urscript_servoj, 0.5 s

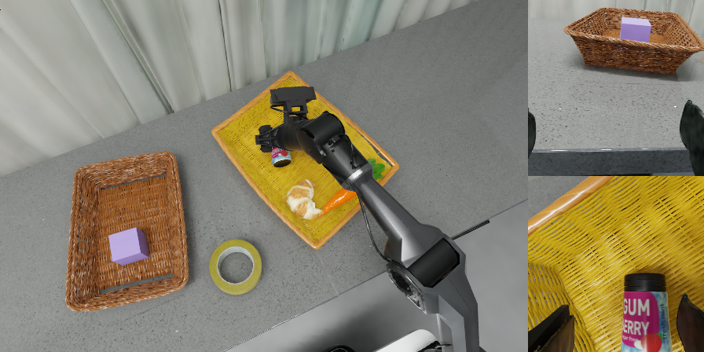R joints 10 129 -129 -1 60 30, 568 -194 101, 55 6 -83, -20 -96 -20, 66. L joints -3 0 3 -8 11 3, 181 275 69, 99 -8 -13, -8 -100 2, 98. Camera 225 4 760, 37 -18 -91, -43 -90 0
servoj([0.1678, 2.2520, -2.2512, -0.0207, 1.0433, 0.5178]) # right
rq_move(83) # right
servoj([-0.0605, -0.0002, 0.0500, -0.1365, 0.2001, 0.0591]) # left
rq_move(0) # left

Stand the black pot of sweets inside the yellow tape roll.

servoj([0.1636, 2.2709, -2.2559, -0.0466, 1.0424, 0.5206]) # right
rq_move(84) # right
